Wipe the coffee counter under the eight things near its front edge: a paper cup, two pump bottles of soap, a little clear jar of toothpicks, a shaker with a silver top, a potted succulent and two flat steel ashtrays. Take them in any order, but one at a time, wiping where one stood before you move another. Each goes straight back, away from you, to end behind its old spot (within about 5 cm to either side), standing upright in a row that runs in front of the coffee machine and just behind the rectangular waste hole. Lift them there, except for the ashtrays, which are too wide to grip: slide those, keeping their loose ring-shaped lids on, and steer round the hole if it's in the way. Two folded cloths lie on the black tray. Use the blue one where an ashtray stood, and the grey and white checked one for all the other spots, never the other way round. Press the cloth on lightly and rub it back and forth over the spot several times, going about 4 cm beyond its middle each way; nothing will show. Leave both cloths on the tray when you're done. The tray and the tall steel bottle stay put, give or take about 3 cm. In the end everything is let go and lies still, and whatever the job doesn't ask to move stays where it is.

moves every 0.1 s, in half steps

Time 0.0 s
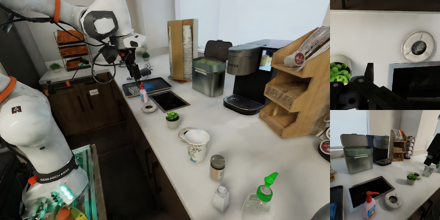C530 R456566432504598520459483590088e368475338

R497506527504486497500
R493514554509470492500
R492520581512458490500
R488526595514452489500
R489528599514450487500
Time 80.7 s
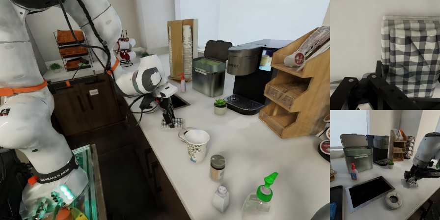C530 R496619418524597496512501599068e419477365

R499498504
R496498503
R496498499
hold
R499498496
R499498496
R497498496
R497498496
R497498496
R497498496
R497498496
R497498496
R497498496
R497498496
R497498496
R497498496
R474500480
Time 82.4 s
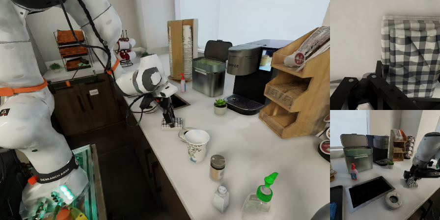C530 R496619418524597497512500599068e419477365

R449502462
R442502457
R435500453
R435500455
R463510474
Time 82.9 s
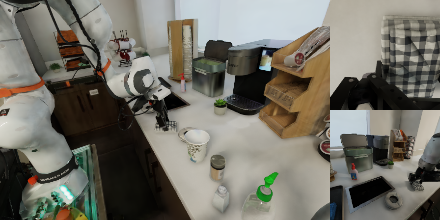C530 R487620412523597495512502599068e413475363

R491518494
R528518521
R556518541
R579518557
R593520569
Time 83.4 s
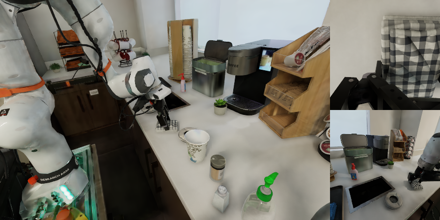C530 R491619414525597496512501599068e415476363

R600522572
R598522574
R590522571
R579522569
R536512542
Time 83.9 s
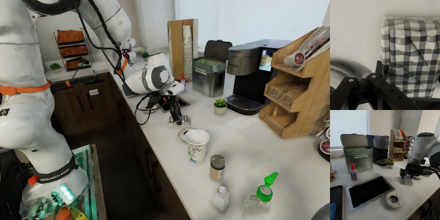C530 R506619423526597496513501599068e425480367

R497504517
R459502489
R432502469
R413502454
R401500444
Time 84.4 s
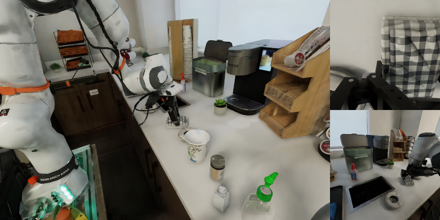C530 R501620420524597495513502599068e422479366

R398500441
R399500437
R408500441
R417500446
R459508475
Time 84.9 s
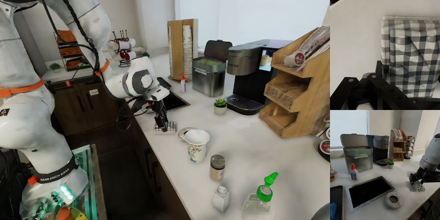C530 R486620410523597495512502599068e412475362

R498518502
R540518532
R568518551
R589518566
R598522572
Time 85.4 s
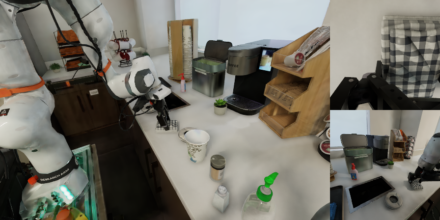C530 R492619414525597496512501599068e415475363

R600522574
R597522576
R588522574
R577522570
R536512542
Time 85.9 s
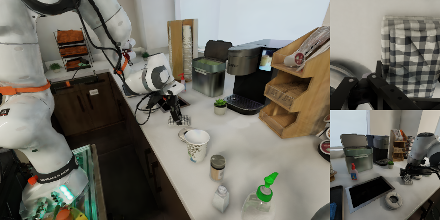C530 R506619423526597496513501599068e425480367

R497504517
R459502487
R432502469
R412502453
R401500444
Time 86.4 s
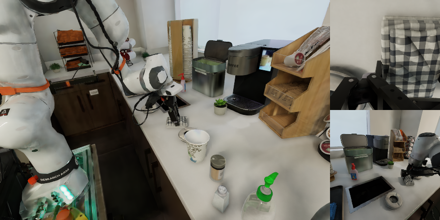C530 R501620420524597495513502599068e422479366

R398500441
R400500438
R410500441
R420500447
R461508474
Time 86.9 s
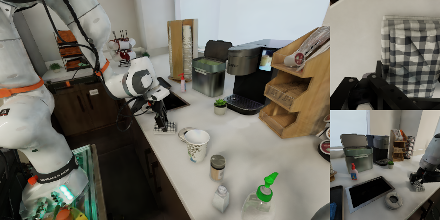C530 R486620410523597495512502599068e412475362

R498518502
R540518532
R566518551
R587518566
R596520572
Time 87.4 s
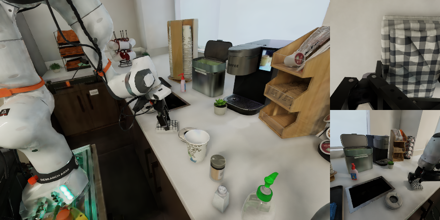C530 R492619414525597496512501599068e415475363

R598522574
R597522576
R588522574
R578522572
R536512542
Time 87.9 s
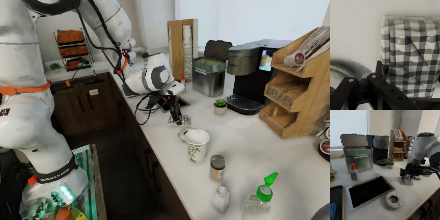C530 R506619423526597496513501599068e425480367

R499504516
R459502487
R433502467
R415502456
R426500462
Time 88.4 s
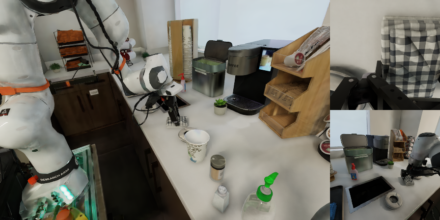C530 R501620420524597495513502599068e423479367

R431500464
R439500466
R446502469
R455502473
R462500478
